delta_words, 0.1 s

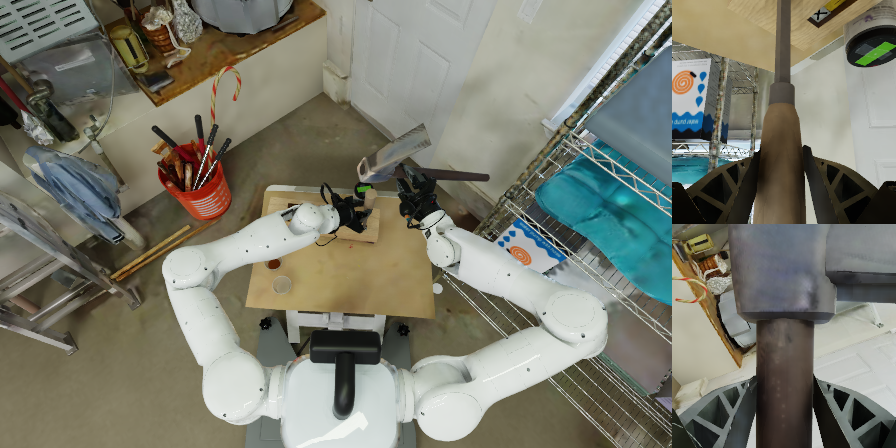R 197 839 598, -43 -4 90, 32 -94 11, 32. L 123 1004 570, 74 47 48, -55 0 84, 30. Camera 1220, 2 89 45, 100 -2 0

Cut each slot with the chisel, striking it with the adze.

R right 0 close 32 L left 1 up 7 tipnear 1 tipright 1 close 30
